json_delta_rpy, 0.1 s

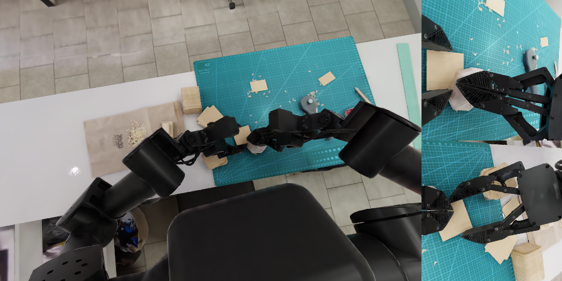R 264 -132 51, 12 57 -81, 98 -21 -1, 0. L 283 -99 27, 12 -72 -68, -99 -15 -1, 58. Camera 159 20 719, 18 -3 -98, -17 -99 0

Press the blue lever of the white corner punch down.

{"right": {"grip": 0.01}, "left": {"position": {"x": 5.4, "y": 6.9, "z": -0.3}, "rotation": {"roll": 0.0, "pitch": -0.1, "yaw": 0.1}, "grip": 0.52}}
